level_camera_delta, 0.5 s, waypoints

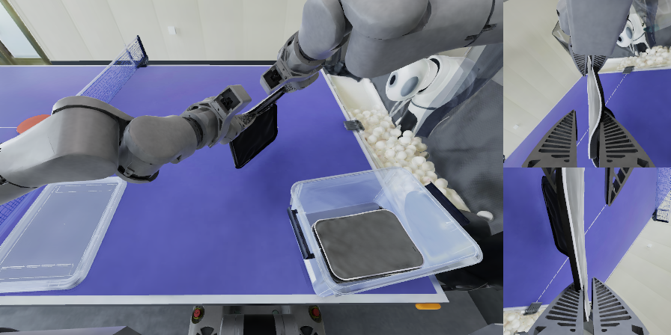R 90 290 579, -8 67 74, -58 -63 51, 13. L -12 311 489, 40 34 85, 61 59 -52, 41. Base. Head 0 49. Camera 650, 0 75 66, 100 0 0

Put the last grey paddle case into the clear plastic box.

R499499500500500500487 L499499500501500501459 B500500500
